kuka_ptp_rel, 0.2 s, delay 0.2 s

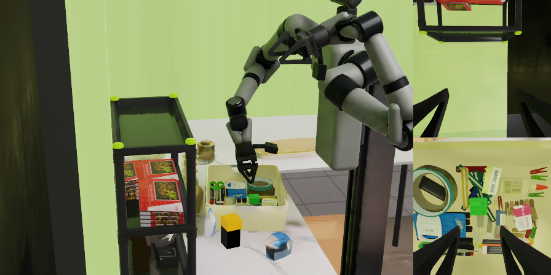R joints -27 56 -63 -120 -47 -24 -76, 247 -92 122, -21 2 -98, 19 98 -2, 53. L joints 20 66 113 -142 18 -69 -86, 277 263 624, 93 4 -38, -4 100 2, 89. Camera 753 1793 1003, -17 -92 -35, -98 19 0

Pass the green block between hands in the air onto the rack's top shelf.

R: PTP_REL {A1 0.55, A2 -0.01, A3 -0.34, A4 0.00, A5 -1.41, A6 0.30, A7 0.47}
R: GRIP(53.9)
